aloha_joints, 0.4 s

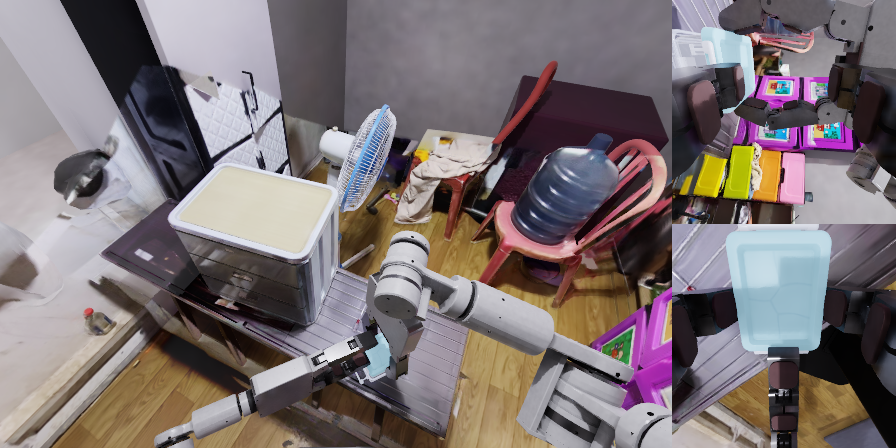R joints 135 -96 24 81 40 -104 -45, 405 -123 79, 0 0 -100, -92 -39 0, 80. L joints -73 -75 144 -79 21 -28 -102, 382 -79 150, 42 -90 -10, 1 -10 99, 102. Torso joints 338. Base. Camera 62 1 942, 69 0 -73, -1 -100 0
[-1.272, -1.317, 2.516, -1.380, 0.360, -0.486, -1.778, 1.00, 2.364, -1.668, 0.419, 1.419, 0.697, -1.812, -0.782, 0.79, 0.338, 0.000, 0.000, 0.000]

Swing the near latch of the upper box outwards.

[-1.271, -1.327, 2.508, -1.348, 0.356, -0.507, -1.768, 1.00, 2.373, -1.660, 0.405, 1.423, 0.713, -1.804, -0.771, 0.30, 0.338, 0.000, 0.000, 0.001]
